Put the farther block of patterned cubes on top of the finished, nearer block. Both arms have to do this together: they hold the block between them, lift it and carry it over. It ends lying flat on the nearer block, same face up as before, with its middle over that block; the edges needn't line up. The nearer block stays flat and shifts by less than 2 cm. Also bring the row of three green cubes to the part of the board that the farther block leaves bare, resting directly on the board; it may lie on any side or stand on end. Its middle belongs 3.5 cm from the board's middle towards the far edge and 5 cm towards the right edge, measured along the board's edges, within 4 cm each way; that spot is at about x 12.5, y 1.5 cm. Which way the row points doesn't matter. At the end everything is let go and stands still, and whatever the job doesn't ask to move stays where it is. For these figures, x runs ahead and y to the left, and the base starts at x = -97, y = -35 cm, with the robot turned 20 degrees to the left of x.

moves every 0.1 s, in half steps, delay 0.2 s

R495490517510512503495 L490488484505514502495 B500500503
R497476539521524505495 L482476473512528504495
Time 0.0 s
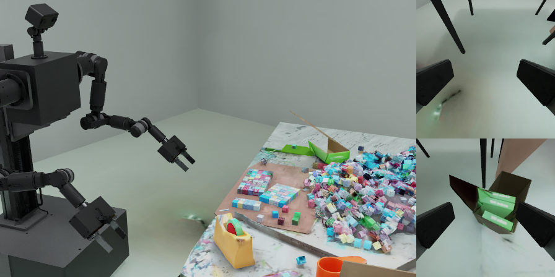C520 R422737625569567472464499407086e304696663 L479746819572565476467501405087e362699865 E500532

R492462567531534508494e549494535 L471460455515540505494
R490450583535542509500e559488540 L461448440517548506495
R489446587535542509495 L459444434519548506494
R487446588535542509500 L459444434519548506500
R487446588536542510494 L458442437520548508495
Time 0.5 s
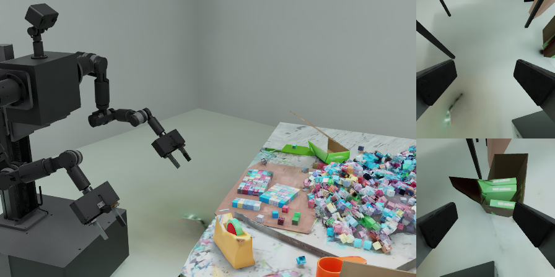C520 R418730638555579471437515424076e314695671 L471737807558572463438510422076e373696874 E500532

R487446588536542510495e570466522 L460442436520548508500
R487446588535542509494e564464511 L462442435519550506494
R485446582533542509495 L460440436517548507495
R486446586535542509495 L460440436517548507494
R487446588535542509500 L461440433519548506500
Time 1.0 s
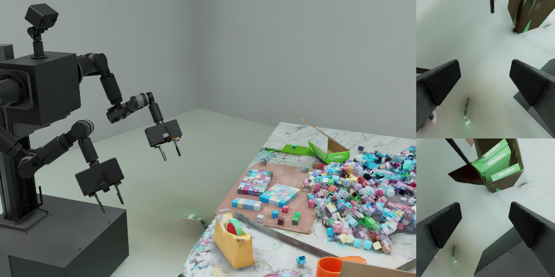C520 R413717659535592481411527464065e332687680 L458722788533583455409516461066e398686873 E500532

R486446586536542510494 L461438433519548506495
R486446584536540511495 L459438434519548506500
R485448582535540509494 L460440436517548507494
R486446584533540509495 L459438434517548507495
R484446585533540509494 L459438434520548508494
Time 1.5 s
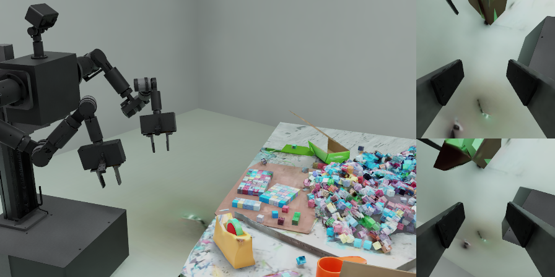C520 R408705681521598502403521513055e344677682 L446707771508592461401513509056e418669854 E500532

R484446585535540509500 L458438432520548508495
R488458566531534508495 L468450446515540505494
R492470548524528506500 L478464463512532504500
R495482527511514502500 L489482483508516504500
R500492511 L499494496
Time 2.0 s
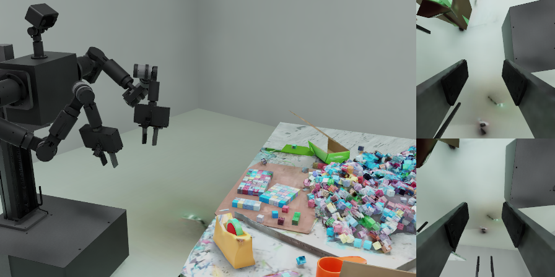C520 R404693701517595524414502551045e349672681 L436693754489597478414502552045e424648830 E500532

R501496504 L503500503
R501496504 L503500503
R501496504 L503500503
R499498504 L503502503
R499498504 L504502501
L504500501
L503500503
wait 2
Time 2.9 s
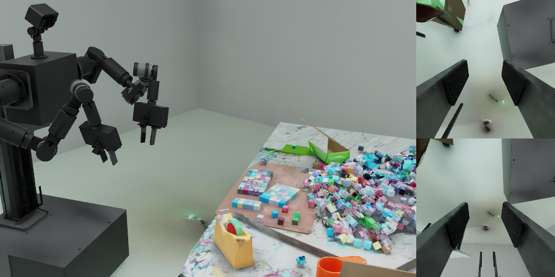C520 R404691702518595527416500555044e349671680 L435691753487597481417500556044e424643826 E500532

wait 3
B505500500
B510499500
B515499500
B518499500
B519499500
B519499500
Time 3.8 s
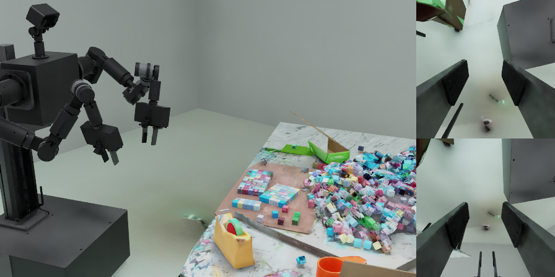C520 R406691702518595527416500555044e351671680 L437691752487597481417500556044e426643825 E500532

B519499500
B519499500
B519498500
B519498500
B519498500
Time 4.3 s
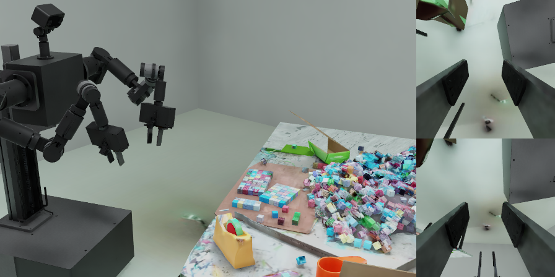C520 R411691700518595527416500555044e357671678 L443691750487597481417500556044e432643823 E500532

B519498500
B519499500
B519499500
B519499500
B519499500
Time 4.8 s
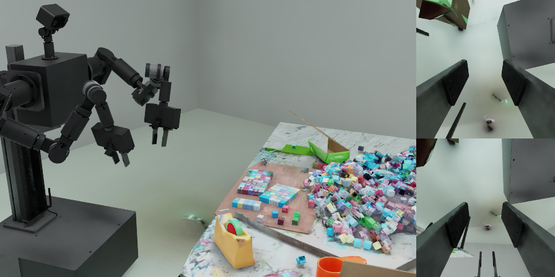C520 R417691697518595527416500555044e363671675 L449691748487597481417500556044e437643821 E500532

B519498500
B519498500
B520498500
B520499500
B520499500
